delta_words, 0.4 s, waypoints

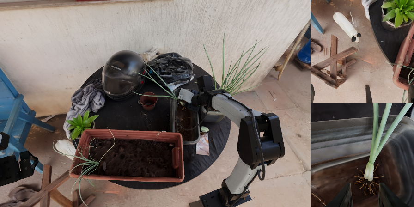R 163 695 493, -39 81 44, 31 -33 89, 30. L -414 490 117, -15 88 44, 95 1 31, 98. Camera 800, 0 82 58, 100 0 0

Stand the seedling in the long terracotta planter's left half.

R left 15 down 31 away 22 cw 1 open 1
